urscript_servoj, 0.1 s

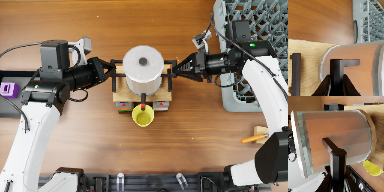R joints 4 95 78 -59 -64 15, 316 -72 244, 2 91 -42, -3 -42 -91, 15. L joints -3 74 61 -36 36 -31, 329 124 243, 48 -64 -60, 0 -68 73, 14. Camera 33 24 898, 30 0 -95, -1 -100 -1
servoj([0.0697, 1.6610, 1.3603, -1.0311, -1.1105, 0.2569]) # right
rq_move(213) # right
servoj([-0.0513, 1.2944, 1.0717, -0.6269, 0.6297, -0.5390]) # left
rq_move(216) # left

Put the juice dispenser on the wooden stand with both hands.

servoj([0.0707, 1.6892, 1.3430, -1.0025, -1.1464, 0.2141]) # right
rq_move(255) # right
servoj([-0.0560, 1.2822, 1.0669, -0.6251, 0.5893, -0.5316]) # left
rq_move(255) # left
